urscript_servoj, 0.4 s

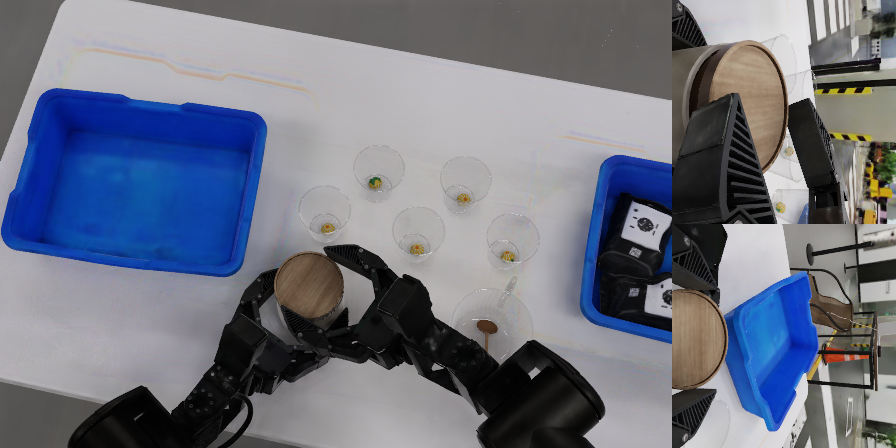R joints -29 -24 61 -84 -28 6 17, 445 132 108, 35 87 -34, 93 -37 0, 86. L joints 3 32 -37 -89 25 -7 8, 460 116 28, 86 -39 -34, -41 -91 0, 89. Camera 149 24 1138, 34 8 -94, 22 -98 0
servoj([-0.5129, -0.4192, 1.0686, -1.4642, -0.4920, 0.1045, 0.3022]) # right
rq_move(45) # right
servoj([0.0439, 0.5605, -0.6499, -1.5461, 0.4432, -0.1196, 0.1467]) # left
rq_move(37) # left

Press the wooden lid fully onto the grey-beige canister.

servoj([-0.5074, -0.3947, 1.0763, -1.3934, -0.4761, 0.0584, 0.3150]) # right
rq_move(147) # right
servoj([0.0441, 0.5618, -0.6488, -1.5459, 0.4442, -0.1176, 0.1473]) # left
rq_move(139) # left
